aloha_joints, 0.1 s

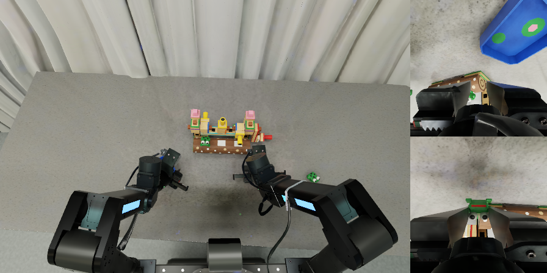R joints 26 103 36 7 13 20, 330 -133 76, 53 1 -85, -3 100 0, 28. L joints -10 99 27 22 14 16, 329 151 96, 56 -33 -76, 51 86 0, 25. Camera 55 30 936, 43 1 -90, -1 -100 -2
[-0.176, 1.737, 0.466, 0.385, 0.244, 0.271, 0.30, 0.448, 1.801, 0.627, 0.117, 0.233, 0.356, 0.33]

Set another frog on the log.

[-0.064, 1.712, 0.451, 0.342, 0.386, 0.466, 0.29, 0.556, 1.823, 0.667, 0.138, 0.349, 0.436, 0.00]
